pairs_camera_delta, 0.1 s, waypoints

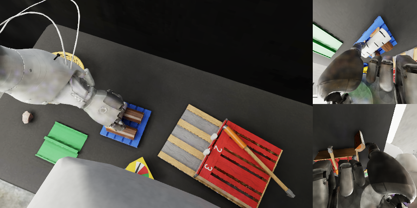R 335 329 654, -1 36 93, 25 91 -35, 50, tips -49 -67 197, -47 -128 196, -21 -78 98, -2 -81 93, 17 -87 81. L -137 48 824, 9 15 98, 94 32 -14, 35, tips -46 78 196, -46 123 195, -19 78 100, 0 81 94, 19 84 83. Camera 842, 0 -36 -93

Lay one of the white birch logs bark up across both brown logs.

R: position x=+0 y=+0 z=+0 rotation rx=+0.1 ry=+0.0 rz=+0.0 grip=+2 thumb thumb_x=+0 thumb_y=-1 thumb_z=+0 index index_x=+0 index_y=+1 index_z=+0 | L: position x=+0 y=+1 z=+0 rotation rx=-0.1 ry=+0.1 rz=+0.1 grip=+12 thumb thumb_x=+0 thumb_y=+0 thumb_z=+0
